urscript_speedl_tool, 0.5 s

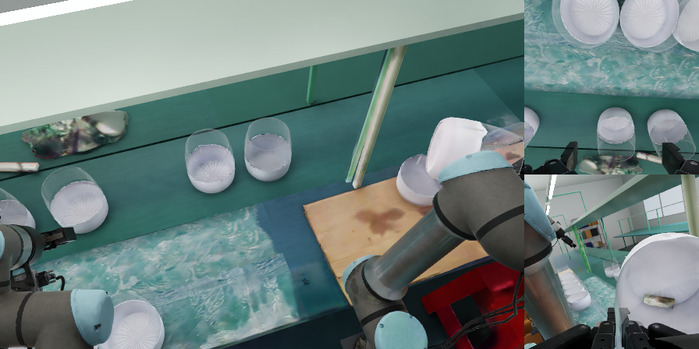R 543 813 546, -97 22 6, 12 27 96, 7. L -448 807 378, -17 88 44, -94 0 -35, 88. Camera 1239, 0 82 57, 100 0 0

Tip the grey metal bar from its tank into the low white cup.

speedl(in_tool([-0.087, 0.199, 0.054, -0.16, 0.14, 0.28]), a=5) # right
rq_move(255) # right
speedl(in_tool([0.000, 0.000, 0.000, 0.00, 0.00, 0.00]), a=5) # left
rq_move(0) # left
